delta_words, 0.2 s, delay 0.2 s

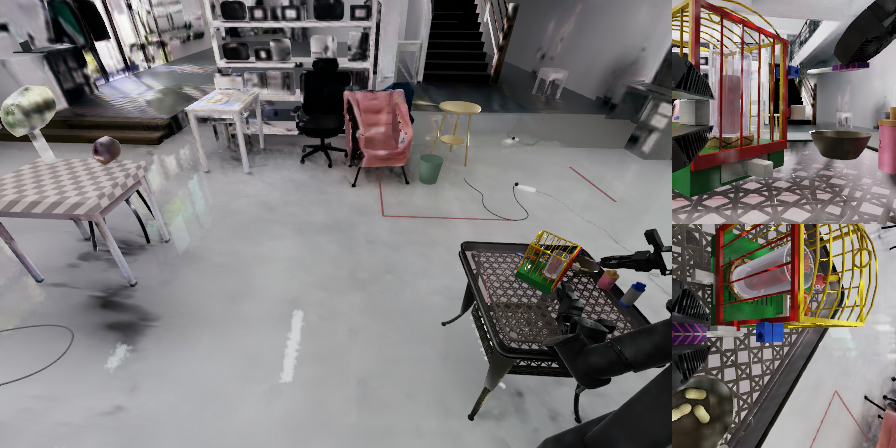R 1122 892 951, -52 61 59, 75 0 66, 17. L 942 969 884, 33 0 95, 0 100 0, 22. Camera 1055, 0 59 81, 100 0 0

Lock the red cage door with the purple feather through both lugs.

R left 3 up 1 away 4 tipaway 0 close 17 L right 0 tipaway 0 close 22
